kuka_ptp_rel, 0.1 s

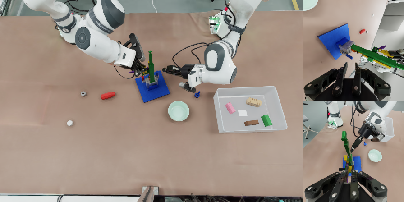R joints 47 12 -7 -110 40 128 -92, 422 -20 263, -18 48 -86, 94 35 0, 10. L joints -32 19 3 -126 -75 116 30, 374 97 160, -37 -78 -50, 14 -58 80, 28. Camera 871 50 1022, -35 -4 -94, 0 100 -4

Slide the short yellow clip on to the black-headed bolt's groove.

R: PTP_REL {A1 -0.05, A2 0.08, A3 0.06, A4 -0.11, A5 0.07, A6 0.13, A7 -0.12}
R: GRIP(0.2)
L: GRIP(28.3)
